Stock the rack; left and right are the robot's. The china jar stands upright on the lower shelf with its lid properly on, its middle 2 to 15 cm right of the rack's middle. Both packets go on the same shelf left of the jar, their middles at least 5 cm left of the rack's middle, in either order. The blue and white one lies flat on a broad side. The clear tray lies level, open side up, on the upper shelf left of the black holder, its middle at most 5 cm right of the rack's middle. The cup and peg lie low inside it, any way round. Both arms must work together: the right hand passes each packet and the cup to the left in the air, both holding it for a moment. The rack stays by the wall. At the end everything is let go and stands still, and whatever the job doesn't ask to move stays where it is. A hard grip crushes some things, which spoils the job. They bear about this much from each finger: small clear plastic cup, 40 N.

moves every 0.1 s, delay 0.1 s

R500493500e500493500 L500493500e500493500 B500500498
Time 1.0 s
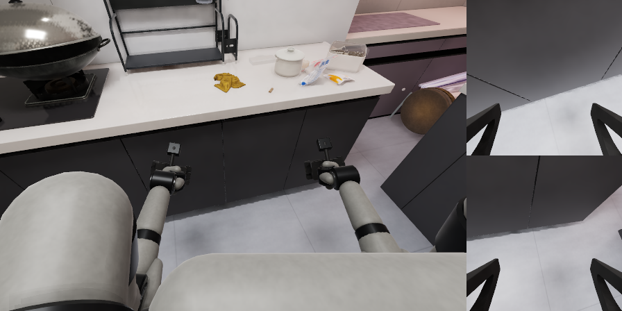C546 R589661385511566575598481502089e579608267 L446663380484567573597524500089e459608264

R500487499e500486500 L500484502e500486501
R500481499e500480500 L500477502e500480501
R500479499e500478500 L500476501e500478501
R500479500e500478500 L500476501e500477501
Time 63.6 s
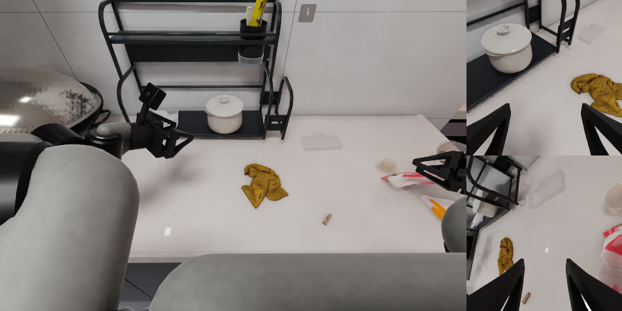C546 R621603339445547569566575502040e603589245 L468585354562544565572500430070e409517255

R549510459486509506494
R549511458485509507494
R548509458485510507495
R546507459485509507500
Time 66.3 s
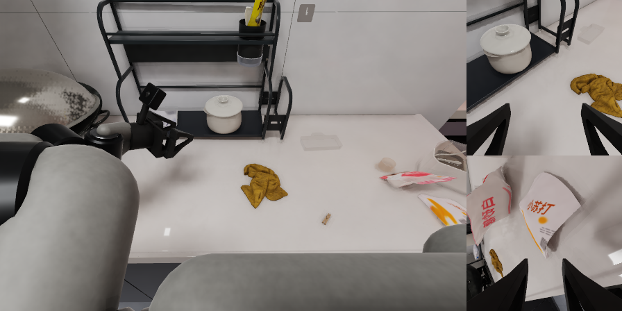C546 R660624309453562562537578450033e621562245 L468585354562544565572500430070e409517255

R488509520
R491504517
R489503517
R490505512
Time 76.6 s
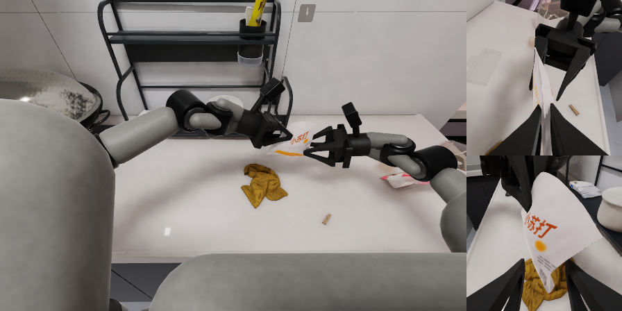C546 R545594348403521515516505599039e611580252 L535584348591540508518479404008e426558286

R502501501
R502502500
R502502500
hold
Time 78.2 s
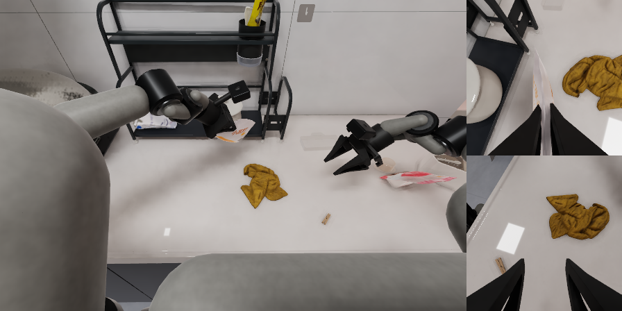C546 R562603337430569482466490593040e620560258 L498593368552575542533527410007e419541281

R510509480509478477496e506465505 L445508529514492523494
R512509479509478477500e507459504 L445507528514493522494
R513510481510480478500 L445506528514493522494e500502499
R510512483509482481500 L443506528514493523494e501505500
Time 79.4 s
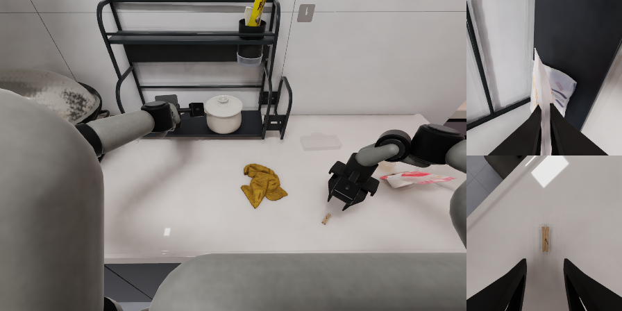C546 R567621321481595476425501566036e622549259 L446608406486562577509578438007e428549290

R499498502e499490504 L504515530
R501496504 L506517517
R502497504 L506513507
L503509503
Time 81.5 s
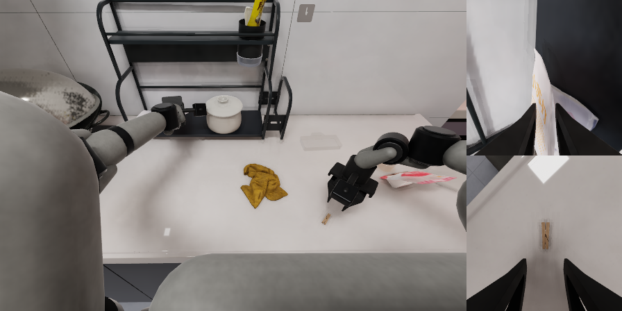C546 R568625322482596478425501566036e622548260 L446616417487562578509579439019e440557298

R492524493 L501509495500500500509
R493519494e496511501 L500507492500500499510
R494511496e498503502 L500504482499500500506
R496505499 L496502473
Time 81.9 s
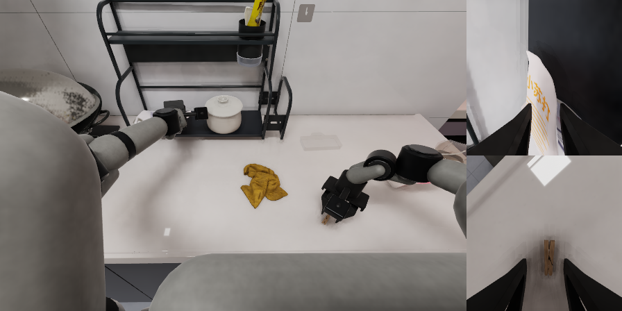C546 R566635319482595476424502565036e620554259 L448618415488561578509579440028e439558297

R497498504 L494496465
R497498502 L492492461
R497498501 L492481455
R498498501 L492474451
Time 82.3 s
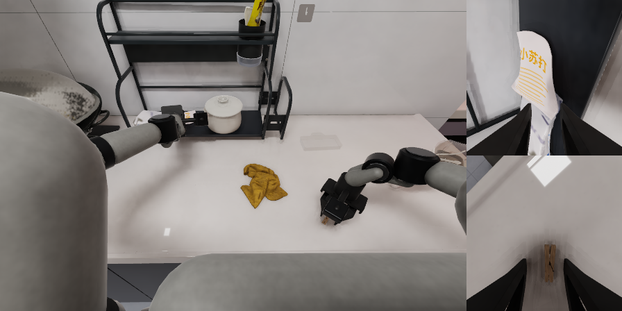C546 R566636319482595477424501565036e620555260 L449615402489561578509579440028e429554289

R498498501 L491478461
R497498501 L489481476
R498499501 L492493487
Re500496503 L497501492
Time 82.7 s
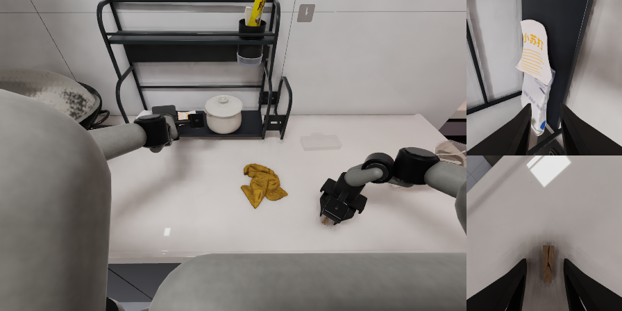C546 R565636319481595477424501565036e620555260 L448607390488561578509579440028e420546281

Re500495503 L498503495
L498503496
L498503496
L498503496
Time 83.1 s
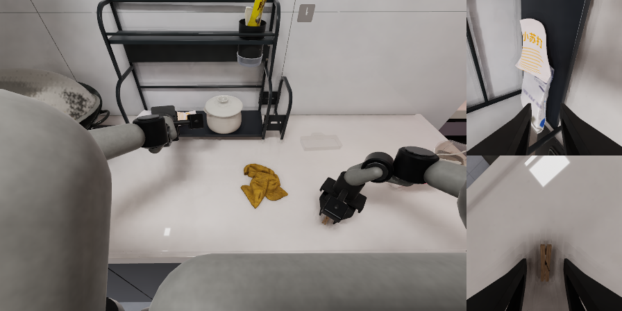C546 R565635319481595477424500565036e620554260 L448607389488561578509579439028e420545281

L498502497
L498500498
hold
hold
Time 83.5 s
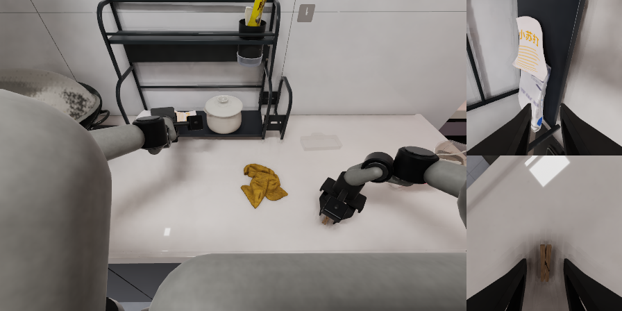C546 R565635319481595477424500565036e620554260 L447608389487562577509578439028e420545281

hold
R500499500500500500483
R500499499500500500483
R500499500500500500473
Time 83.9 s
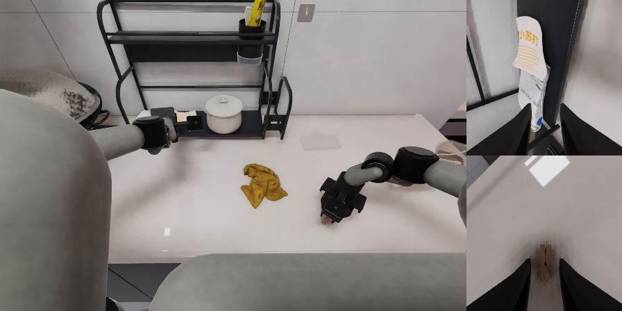C546 R565635319481595477424500565022e620554260 L447608389487562577509578439028e420545281

R500499499499500500483
R500499499499500500494
R500499499500500500494
R500499499500500500494
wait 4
R500490500 L502497497500500496500
R500480501 L504495493499500492500
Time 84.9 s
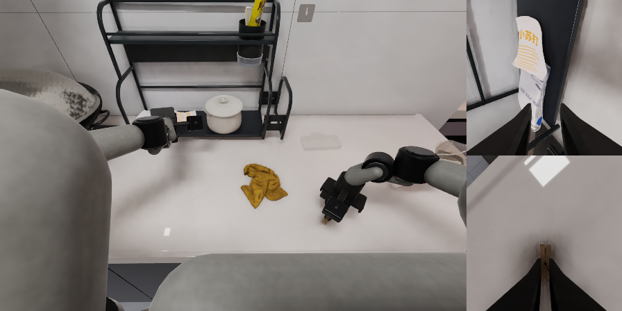C546 R565635319481595477424500565008e620553261 L447608388488562577510578438028e419545280

R502474517500507501494 L508487485498500484500
R506473533501514501494 L511483479497500477500
R510478549501520501494 L512481474497499473500
R507481555501522503494 L509482472496499472500
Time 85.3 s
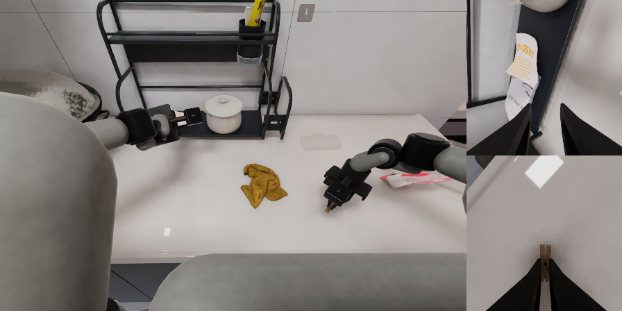C546 R567627326477595479432500574008e620550262 L452603381505566575530570435028e415540274

R505483557501524504494 L511482471496499472500
R505482557501524504494e489510521 L510481473496499473500
R505481558501524504494e487506525 L512480474496499472508
R505479558501523503494 L511480475495499472508
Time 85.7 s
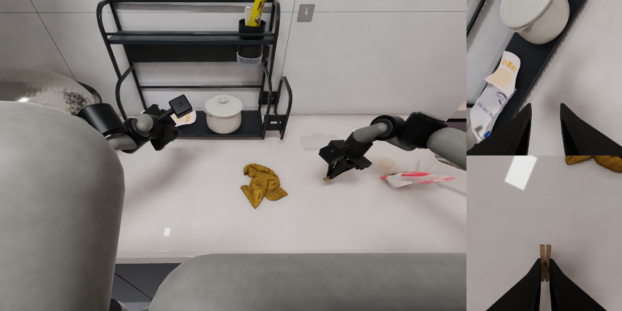C546 R571622348469594488461498592008e616556269 L459596369532564570555548432029e410531264

R503479557501523503494 L511480476495498472512
R503480556500523502494 L513482475494499472508
R505479557500523501494 L514487475494500475512
R505476558500523501494e473489539 L512488479495500479508
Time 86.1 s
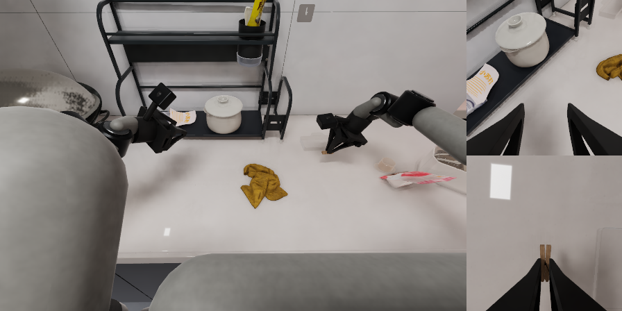C546 R575617369465594499494499600008e609559280 L465588360553551567571517431044e410522257

R502478556500522502494e469484540 L509491486497500485505
R502482553501520501494 L506494490498500491500
R492502538501513501494 L503498495499501496500
R485519524501507501494 L502498498
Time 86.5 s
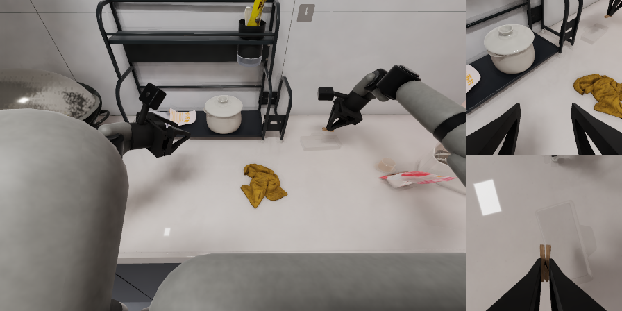C546 R579611390466594508524500597008e598555294 L467585355561544566573501432050e410519254

R486525510
R489521504e488501507 L501498500
R494508503e494497504
R496500502 L501498500
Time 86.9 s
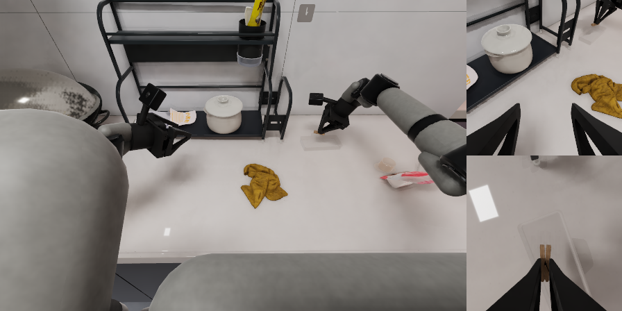C546 R576620393466594509529501596008e591557298 L468585354562543565572501431050e410519254

R496495503
R496496503
R496496503
R496496503
R496497502
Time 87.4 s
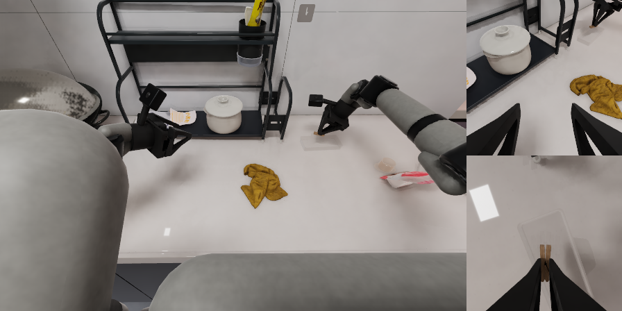C546 R576621393466594509529501596008e591557299 L468585354563543565572500431050e410519254

R497498501
hold
hold
hold
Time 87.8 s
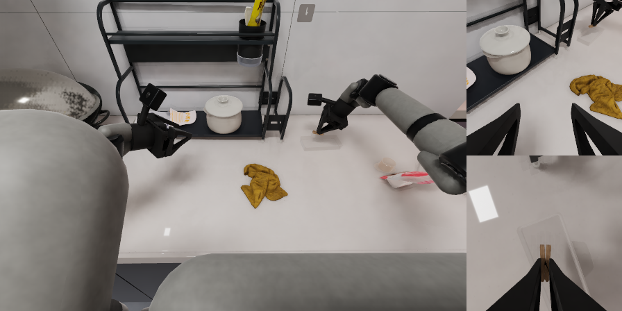C546 R575620394466593510528500596008e590557299 L468585354563543565572500431050e410519254

hold
R499504501
R498510502
R495521503
R495528503
R495529501
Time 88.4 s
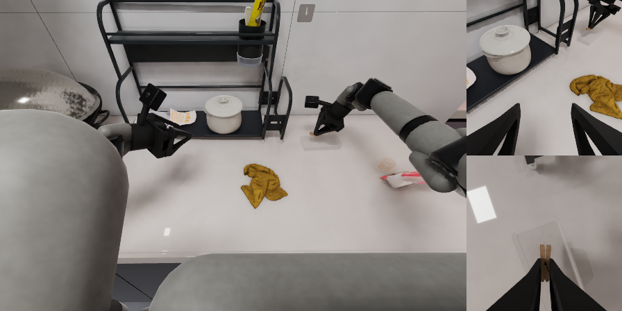C546 R574624395466593511528499596008e588558300 L468585354563543565572500431050e410519254

R495526499
R498517500
R500511499
R501505499
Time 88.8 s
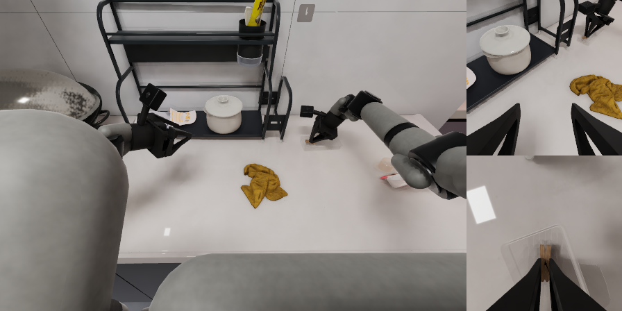C546 R572633396465593510528500596008e582560303 L468585354563543565572500431050e410519254

R501502499
R502502499
R502502499
R502502499
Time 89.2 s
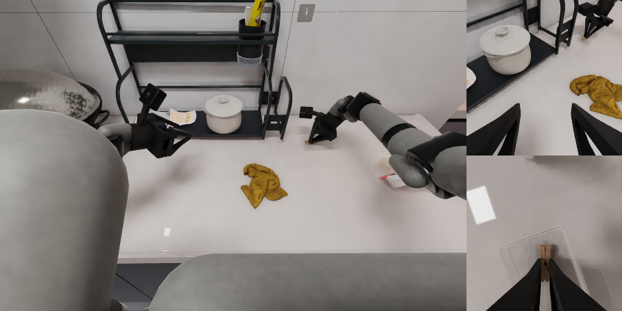C546 R572634396465593510528500596008e582560303 L468585354563543565572500431050e410519254

R503501499
R502500499
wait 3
R501500499500499500515
R500500500500499500515
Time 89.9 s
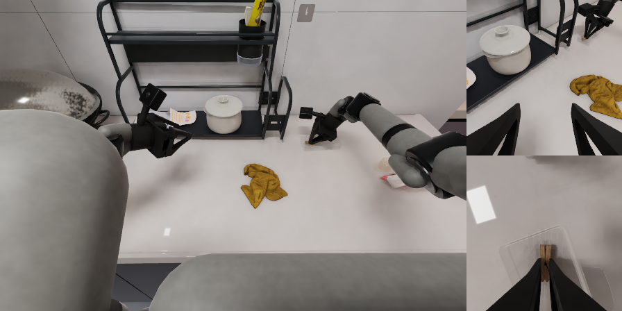C546 R572634396465593510528500596008e581560303 L468585354563543565572500431050e410519254

R501499500499500500513
R500499500
R496497501
R497496501
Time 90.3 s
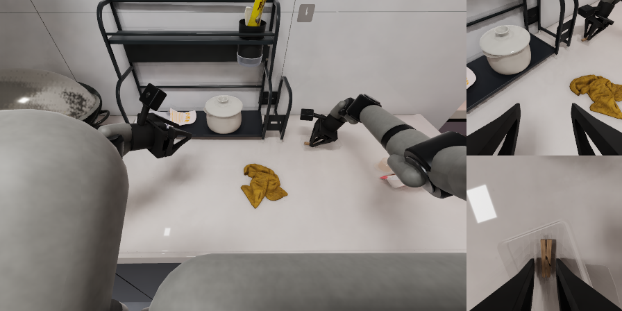C546 R573635395466593510528501596021e581560303 L468585354563543565572500431050e410519254

R500498500
R500498500
hold
R500488499
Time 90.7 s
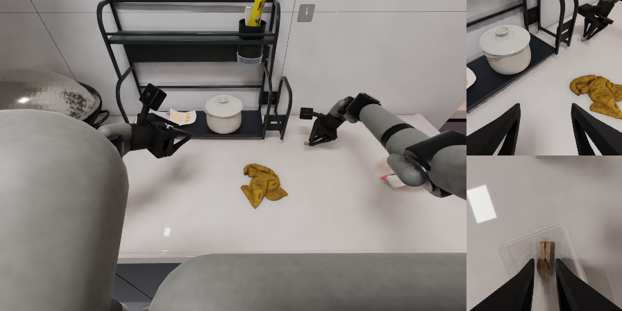C546 R572634395465593510528500596021e581560303 L468585354563543565572500431050e410519254

R501477500
R511471495502495495500
R521472489503490490500
R530480481504485486505
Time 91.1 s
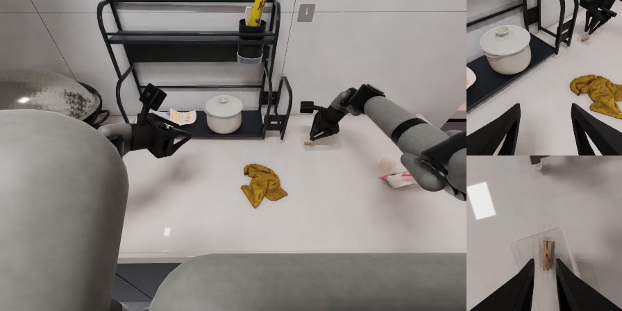C546 R572626395468594509521498598021e587558300 L468585354563543565572500431050e410519254

R535485478505483483505
R531490481505485485508
R524494485504488488506
R514499492502494494500
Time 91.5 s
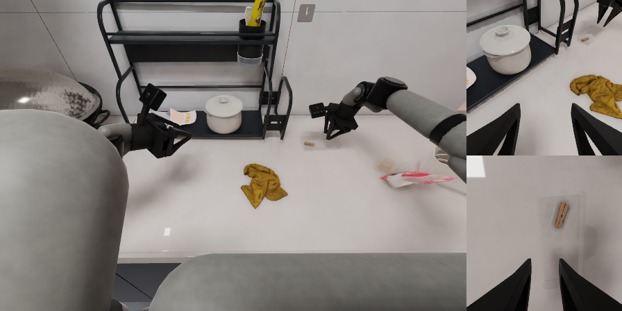C546 R582619388484598510499490599028e599553293 L468585354563543565572500431050e410519254

R507501497
R503502499
R502502499
R501502500
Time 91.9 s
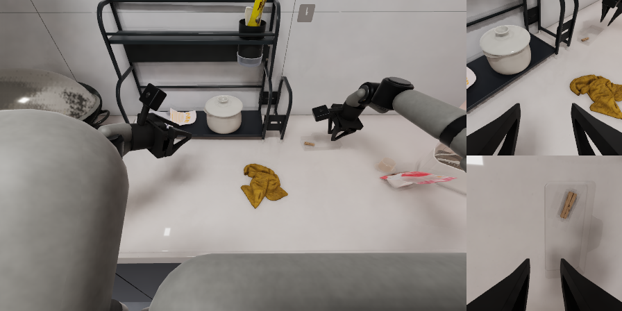C546 R584619386487599511494489599029e601552291 L468585354563543565572500431050e410519254

R501502500
R501502500
hold
hold
hold
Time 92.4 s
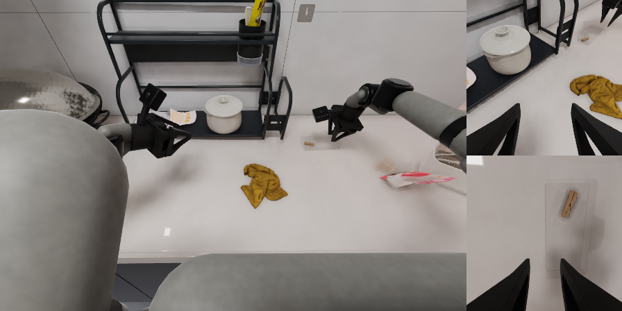C546 R584620386487599511495489599029e601552291 L468585354563543565572500431050e410519254

hold
R500506501
R499512501
R497523501
R494528503500499500500
R494525503
